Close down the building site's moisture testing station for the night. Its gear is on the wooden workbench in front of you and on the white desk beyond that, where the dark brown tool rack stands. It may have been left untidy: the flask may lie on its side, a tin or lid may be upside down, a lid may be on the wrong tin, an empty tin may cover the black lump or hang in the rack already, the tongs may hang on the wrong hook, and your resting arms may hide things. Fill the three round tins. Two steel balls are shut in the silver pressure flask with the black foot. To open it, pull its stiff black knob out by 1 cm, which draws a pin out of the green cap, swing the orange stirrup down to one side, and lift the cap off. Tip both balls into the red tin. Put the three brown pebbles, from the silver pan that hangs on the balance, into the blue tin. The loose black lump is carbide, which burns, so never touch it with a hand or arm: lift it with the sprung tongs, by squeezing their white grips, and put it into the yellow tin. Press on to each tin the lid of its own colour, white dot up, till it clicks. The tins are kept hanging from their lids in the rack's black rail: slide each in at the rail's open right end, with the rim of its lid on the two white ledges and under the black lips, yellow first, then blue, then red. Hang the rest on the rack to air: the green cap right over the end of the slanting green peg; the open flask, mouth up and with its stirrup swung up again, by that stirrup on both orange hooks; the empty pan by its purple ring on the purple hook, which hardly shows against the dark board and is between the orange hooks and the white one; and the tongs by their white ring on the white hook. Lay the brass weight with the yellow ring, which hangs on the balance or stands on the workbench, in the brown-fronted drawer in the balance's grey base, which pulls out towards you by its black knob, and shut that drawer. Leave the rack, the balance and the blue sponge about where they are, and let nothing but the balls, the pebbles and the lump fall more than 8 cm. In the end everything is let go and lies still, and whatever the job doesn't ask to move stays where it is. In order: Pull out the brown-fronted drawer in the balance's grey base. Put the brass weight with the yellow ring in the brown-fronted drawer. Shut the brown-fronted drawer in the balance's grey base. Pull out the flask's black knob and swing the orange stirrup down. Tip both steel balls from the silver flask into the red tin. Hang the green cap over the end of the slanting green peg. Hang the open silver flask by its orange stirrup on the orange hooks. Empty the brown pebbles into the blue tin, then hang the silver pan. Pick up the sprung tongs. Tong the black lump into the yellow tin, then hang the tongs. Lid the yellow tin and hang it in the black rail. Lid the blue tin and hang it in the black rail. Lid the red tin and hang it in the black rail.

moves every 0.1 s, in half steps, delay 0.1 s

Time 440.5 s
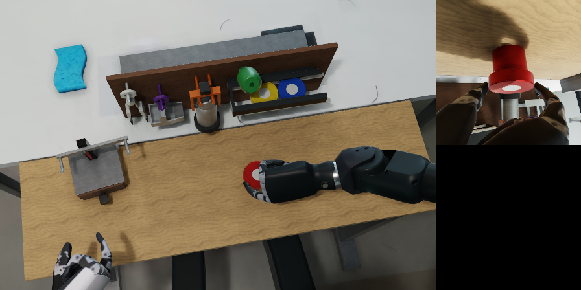C572 R522744313447567553425492435056e612683286 L441714275467534588594505534045e391687177

R490502503496498487490
R490508501497498492490
R494510501497500494490
R496514499e480486511
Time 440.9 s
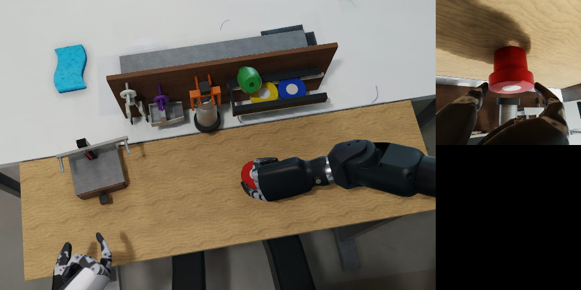C572 R521744313452572550425496434056e609680289 L441714275467534588594505534045e391687177

R498518498e480488511
R498516498499498494490
R501516496499500494490
R503516496
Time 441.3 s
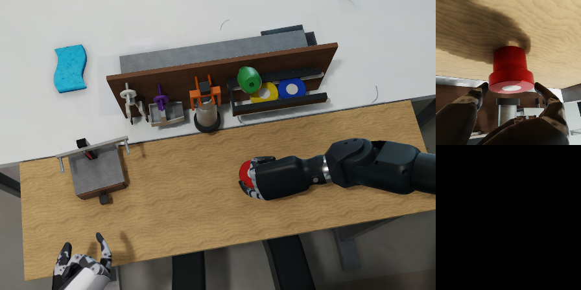C572 R520744314452572550425496434056e607678290 L441714275467534588594505534045e391687177

R505518495
R505516495
R505516495
R505518495
R505516495
R505516495
R505516495
R505516495
R505516495
R505516495
R505518495
R505518495
R505510495
R505504495
R505486495
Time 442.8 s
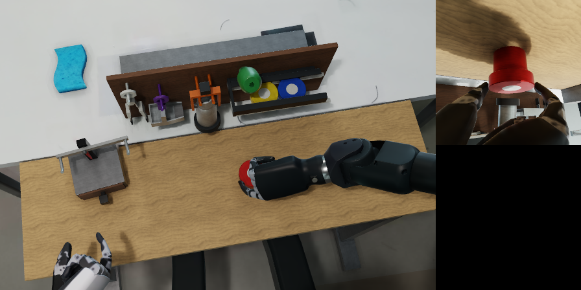C572 R520744314453573550424497435056e607678290 L441714275467534588594505534045e391687177

R506470497
R504456501
R501444506e501446504
R497450508e497450506
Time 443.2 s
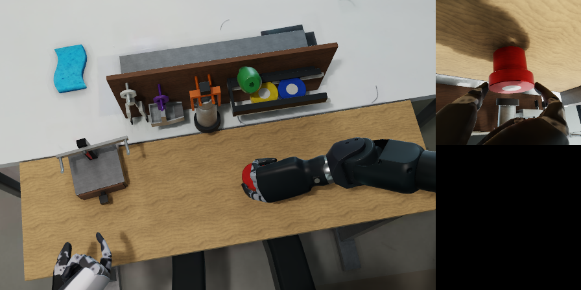C572 R521741312456576548424497435056e608674290 L441714275467534588594505534045e391687177

R494454513506500503490
R492468511
R495482507
R495488503
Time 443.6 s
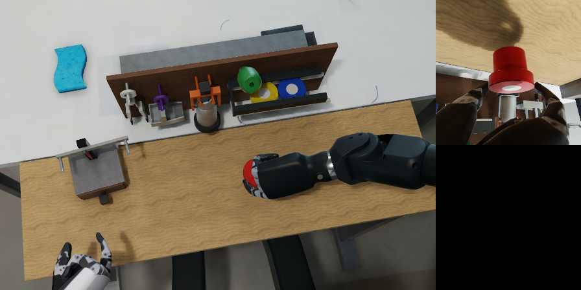C572 R521736312456575549425498434056e608668291 L441714275467534588594505534045e391687177

R495490503
R495490503
R495490505
R495490503
R495492503
R495492503
R495492505
R495490503
R495492503
R495492505
R500478498
R503464492500504502490
R513432482500510502490
R522406475502514502490
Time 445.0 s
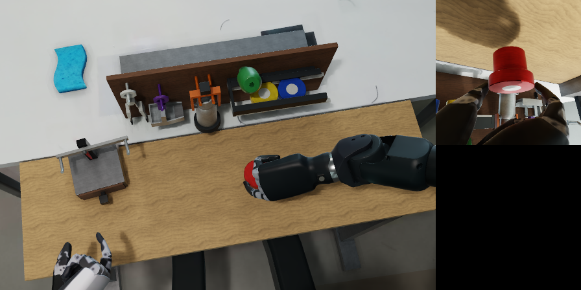C572 R522733310457576549423498436056e610665290 L441714275467534588594505534045e391687177

R528388470503516505490
R534382470506516503490
R539390479506518503490e551418452
R542396490506522503490
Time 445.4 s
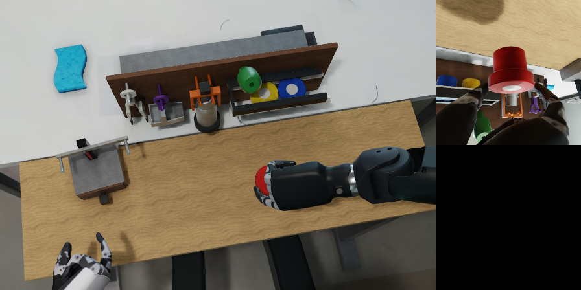C572 R527716303462577552417497445056e619654284 L441714275467534588594505534045e391687177

R550424521508526503490
R557450544508528503490
R547472543506524501490
R546484545504524503490
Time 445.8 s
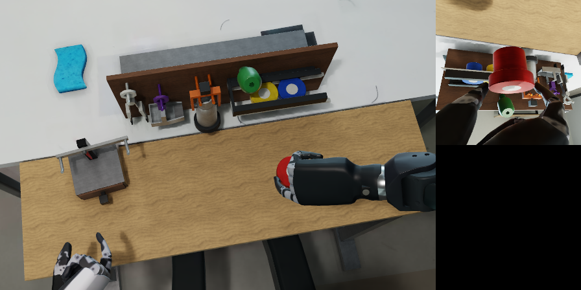C572 R535705305471576559409498458056e626646277 L441714275467534588594505534045e391687177

R550492549502526502490
R553496554502528502490
R555496554502528502490
R557498554500530502490
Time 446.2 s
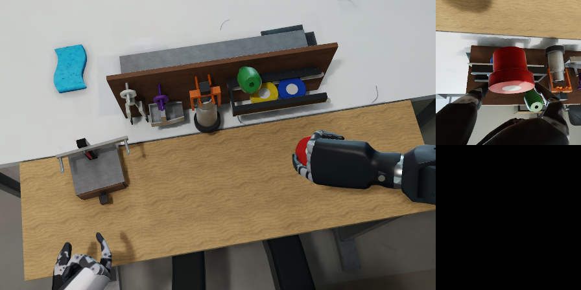C572 R544704314480575563404498472056e630645273 L441714275467534588594505534045e391687177

R555498554500528500490
R555498554502528500490
R555498554502528502490
R554498552502528502490
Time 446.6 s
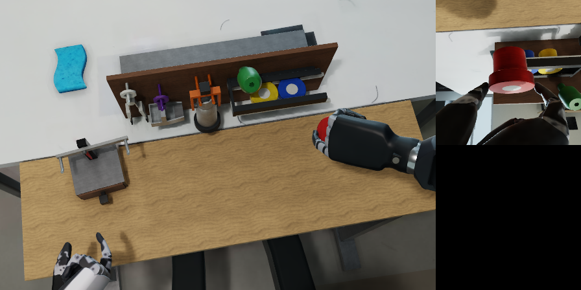C572 R555704325494575566400498492056e633645270 L441714275467534588594505534045e391687177

R554500552500528502490
R553502554500528502490
R550502551502524500490
R537514555502518500490
